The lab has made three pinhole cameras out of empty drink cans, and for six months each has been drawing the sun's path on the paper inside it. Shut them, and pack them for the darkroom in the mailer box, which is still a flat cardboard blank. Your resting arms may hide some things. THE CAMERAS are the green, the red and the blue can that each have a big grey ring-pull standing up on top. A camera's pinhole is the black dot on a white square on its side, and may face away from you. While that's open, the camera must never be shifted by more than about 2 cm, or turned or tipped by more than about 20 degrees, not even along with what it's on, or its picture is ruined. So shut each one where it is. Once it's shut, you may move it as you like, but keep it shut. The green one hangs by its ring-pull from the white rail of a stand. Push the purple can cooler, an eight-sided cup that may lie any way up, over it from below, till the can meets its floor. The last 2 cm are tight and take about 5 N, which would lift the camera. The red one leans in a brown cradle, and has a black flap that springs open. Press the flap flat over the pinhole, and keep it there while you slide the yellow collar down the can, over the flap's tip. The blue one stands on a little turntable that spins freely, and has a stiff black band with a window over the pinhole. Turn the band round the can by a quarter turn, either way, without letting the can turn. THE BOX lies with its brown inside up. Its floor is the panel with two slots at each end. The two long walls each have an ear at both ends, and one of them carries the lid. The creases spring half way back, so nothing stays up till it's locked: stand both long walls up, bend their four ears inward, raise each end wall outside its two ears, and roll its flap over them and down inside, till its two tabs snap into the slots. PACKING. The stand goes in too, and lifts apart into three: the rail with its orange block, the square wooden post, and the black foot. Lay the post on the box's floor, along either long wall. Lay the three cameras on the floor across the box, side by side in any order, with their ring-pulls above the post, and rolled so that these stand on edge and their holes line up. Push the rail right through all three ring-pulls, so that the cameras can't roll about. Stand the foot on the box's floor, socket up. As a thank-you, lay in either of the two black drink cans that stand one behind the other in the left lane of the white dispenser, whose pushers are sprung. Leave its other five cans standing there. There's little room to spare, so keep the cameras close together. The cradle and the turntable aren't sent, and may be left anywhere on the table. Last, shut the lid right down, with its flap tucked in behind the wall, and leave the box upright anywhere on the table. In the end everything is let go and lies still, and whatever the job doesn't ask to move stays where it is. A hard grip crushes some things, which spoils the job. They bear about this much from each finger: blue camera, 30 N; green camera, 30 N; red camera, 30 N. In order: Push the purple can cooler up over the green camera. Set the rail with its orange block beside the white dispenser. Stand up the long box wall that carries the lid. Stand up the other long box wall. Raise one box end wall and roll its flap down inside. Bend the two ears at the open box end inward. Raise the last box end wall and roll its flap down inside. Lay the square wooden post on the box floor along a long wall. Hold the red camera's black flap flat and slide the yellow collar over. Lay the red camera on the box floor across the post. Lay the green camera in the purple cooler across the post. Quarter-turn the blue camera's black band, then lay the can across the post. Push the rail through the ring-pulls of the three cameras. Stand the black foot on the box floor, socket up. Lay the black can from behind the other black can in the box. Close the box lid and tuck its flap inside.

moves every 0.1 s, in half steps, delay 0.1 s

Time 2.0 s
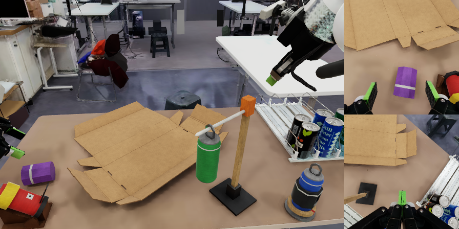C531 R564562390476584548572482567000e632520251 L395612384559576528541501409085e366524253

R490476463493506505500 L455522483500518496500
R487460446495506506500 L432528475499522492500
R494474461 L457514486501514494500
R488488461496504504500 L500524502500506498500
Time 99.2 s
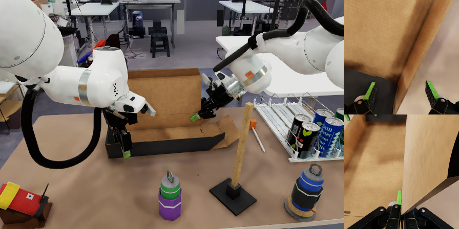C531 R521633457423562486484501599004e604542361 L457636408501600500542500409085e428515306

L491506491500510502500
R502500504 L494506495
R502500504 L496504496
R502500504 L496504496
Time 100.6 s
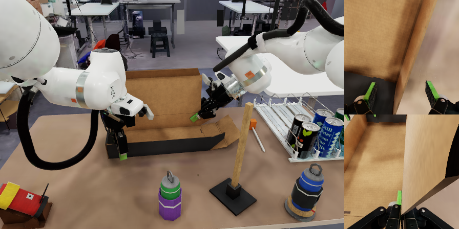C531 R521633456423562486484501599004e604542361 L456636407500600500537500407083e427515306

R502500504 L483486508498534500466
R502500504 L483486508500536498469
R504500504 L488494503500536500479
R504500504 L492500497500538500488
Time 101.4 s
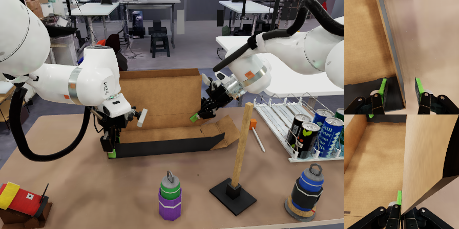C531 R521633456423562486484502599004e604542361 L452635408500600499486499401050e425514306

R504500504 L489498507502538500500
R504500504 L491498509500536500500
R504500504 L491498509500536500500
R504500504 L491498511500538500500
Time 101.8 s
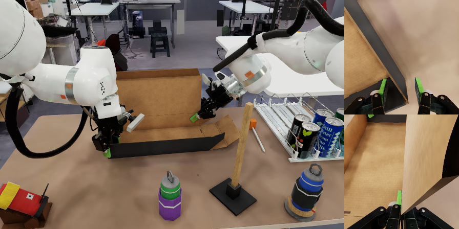C531 R521633456423562486484502599004e604542361 L449635408500600499459499409050e424514306

R503500506 L491500513502538500500
R504500504 L491500513502536500500
R504500504 L492500515502536500500
R504500504 L492500517500538500500
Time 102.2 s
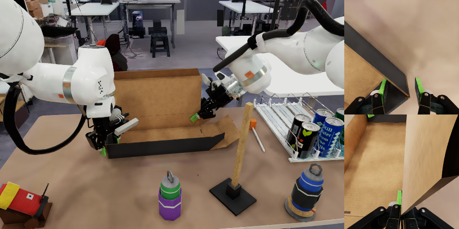C531 R521633456423562486484502599004e604542361 L447635409500600499432499427050e423514307

R503500506 L492502519500538500500
R503500506 L494502519500536498500
R503500506 L494504519502536498500
R503500506 L496504520502538498500
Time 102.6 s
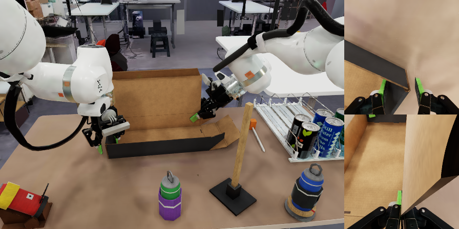C531 R521633456423562486484502599004e604542361 L445635412500600499414499449050e424515308

R503500506 L498506522502538500500
R503500506 L498506522500534500500
R503500506 L500506522500532500500e496508520
R503500506 L500504516500522498500e492506515
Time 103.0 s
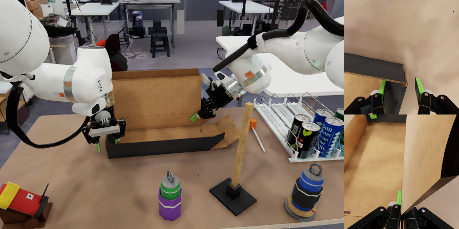C531 R521633456423562486484502599004e604542361 L444637415500600499404499471050e424516311

R503500506 L498502516502522498500
R503500506 L502504516502530500500
R503500506 L504504517502524500500
R503500506 L503502512500510500500
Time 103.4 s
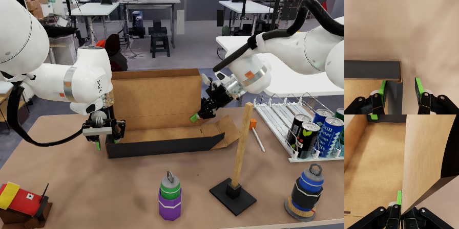C531 R521633456423562486484502599004e604542361 L444638416499600499401499487050e424517312

R503500506 L503498508
R503500506 L503498506
R503500506 L503498506
R503500506 L503498506
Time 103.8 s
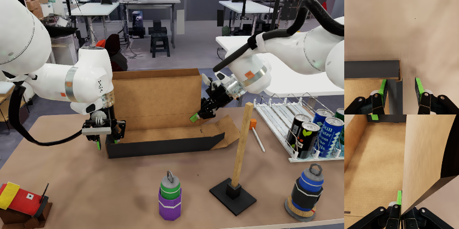C531 R521633456423562486484502599004e604542361 L444638417499600499401499488050e424517313

R503500506 L503498506
R503500506 L504500504
R503500506
R503500506
R503500506
R503500506
R503500506
R503500506
R503500506 L500500500500500500460
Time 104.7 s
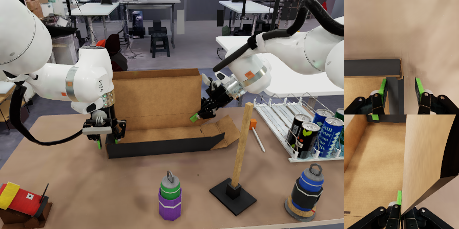C531 R521633456423562486484502599004e604542361 L444638417500600499401499488050e424517313

R503500506 L500500500500500500460
R503500506 L500500500500500500460
R503500506 L496500500500500500463
R503500506 L496500500500500500473
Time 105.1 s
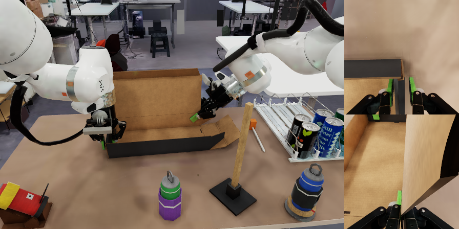C531 R520633456423562486484502599004e604542361 L445638417500600499401500488014e424517313

R505500507 L494500499500500500483
R505500507 L498500500500500500491
R505500507 L498500500500500500491
R505500507 L498500500500500500491
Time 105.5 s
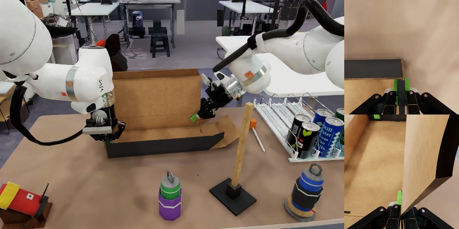C531 R520633456423562486484502599004e604542361 L445638417500600499401500488010e424517313

R505500507
R505500507
R505500507
R505500507
R505500507
R505500507
R505500507
R505500507
R505500507
R507500507
R507500507
R507500507
R507500507
R507500507
R507500507
R507500507
R507500507
R507500507502502500536
R507500507502502500536
R505498509502502500534
R497486510502502502524 L510498499
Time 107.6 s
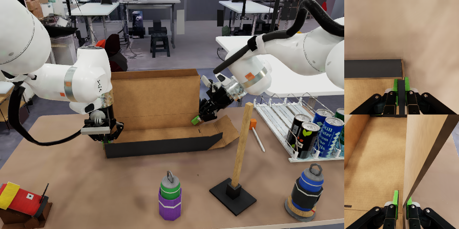C531 R521634457423562487484501599031e604542361 L444638417500600499401500488010e424517313

R496490504500500502514 L510498499
L504498500
hold
hold
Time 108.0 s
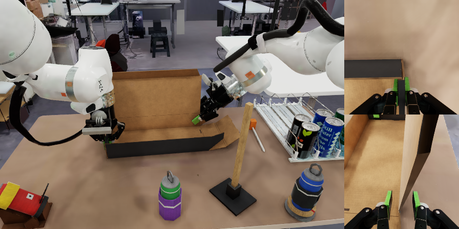C531 R521633457422562487484501599041e604542361 L444638417500600499401500488010e424517313

hold
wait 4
R524494500
R548488501
R564482499
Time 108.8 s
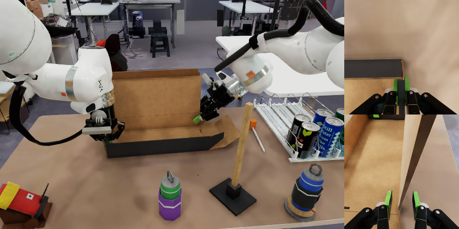C531 R525632458422562487484501599041e605541360 L444638417500600499401500488010e424517313

R561482494
R551488491
R549490491
R533494475
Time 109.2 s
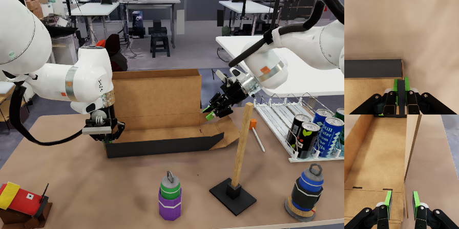C531 R538629456422561487484501599041e610537357 L444638417500600499401500488010e424517313

R514498457
R493500453
R488498463
R485500466
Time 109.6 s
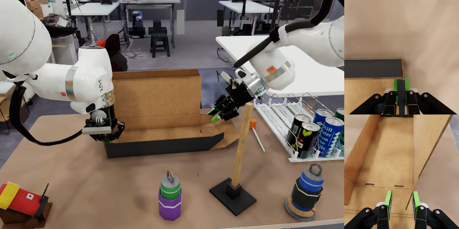C531 R538628449422561486484501599041e611532353 L444638417500600499401500488010e424517313

R485502466
R509462471
R533420475
R539426456
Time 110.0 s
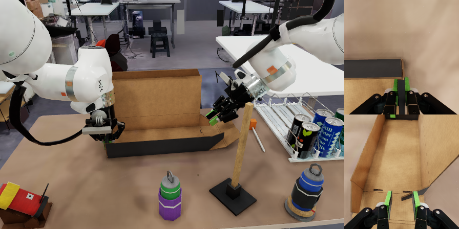C531 R539620444422561487484500599041e611526347 L444637417500600499401500488010e424517313

R527470434
R513504431
R512498437500504498500
R517496433500506500500
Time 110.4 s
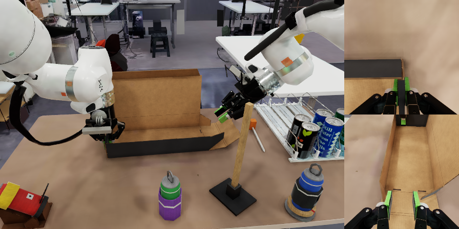C531 R543616431422562487484502599041e611518336 L444637417500600499401500488010e424517313

R512504441500506500500
R508508465492518499500
R504504484484530500500
R504506484482534500500
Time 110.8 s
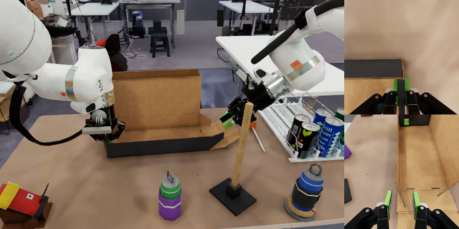C531 R545617422420560494500510599041e611513326 L444637417500600499401500488010e424517313

R504508482482534500500
R502506484482534498500
R502508484482534498500
R502508484484532498500
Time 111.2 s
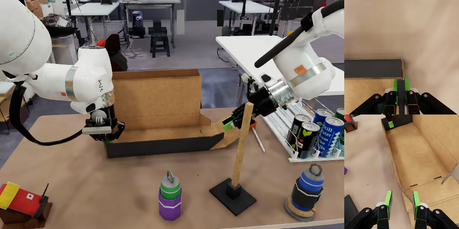C531 R545618420420560504522523595041e609510320 L444637417500600499401500488010e424517313

R504508484484532500500
R504508484482534500500
R504510484482534500500
R502510482482534498500
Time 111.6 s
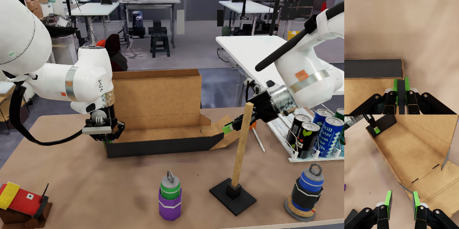C531 R546619417422560516544535583041e608509313 L444637417500600499401500488010e424517313

R504510482482534500500
R504510484482534500500
R504510484482532500500
R504510484482532498500
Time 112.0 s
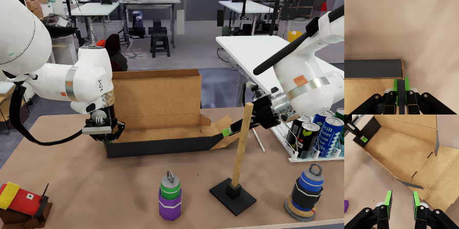C531 R546622414427563527564547561041e606507307 L444638417500600499401500488010e424517313

R504510484482534498500
R504510482482534498500
R504510482482532498500
R506508484484530498500
